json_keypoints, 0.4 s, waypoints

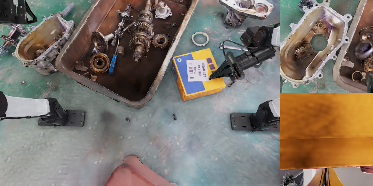R 160 -223 90, -30 83 -47, -94 -34 2, 5. L 270 441 295, 43 -1 -90, -1 -100 0, 98. Camera -114 6 705, 31 8 -95, 3 -100 -8
{"right": {"points": [196.5, -322.6, 146.5, 171.6, -219.0, 90.0, 148.4, -227.2, 90.4]}, "left": {"points": [218.5, 442.1, 403.0, 269.6, 382.1, 294.9, 271.1, 500.3, 294.6]}}

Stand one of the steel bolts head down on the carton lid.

{"right": {"points": [197.9, -322.0, 147.2, 180.3, -216.2, 89.4, 141.3, -230.6, 90.0]}, "left": {"points": [218.5, 442.1, 403.1, 269.7, 382.1, 295.0, 271.2, 500.3, 294.7]}}
